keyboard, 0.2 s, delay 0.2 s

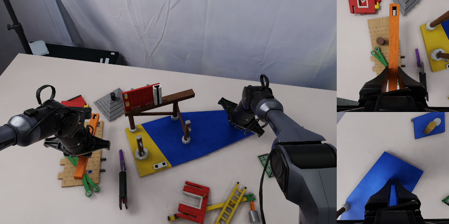R 223 710 497, -1 96 28, 72 20 -66, 9. L -237 647 355, -5 99 16, 100 5 -2, 22. Camera 734, 0 79 61, 100 0 0

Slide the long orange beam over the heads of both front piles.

R> x1 L> a4 r6 s4 k1 e7 l1 x22
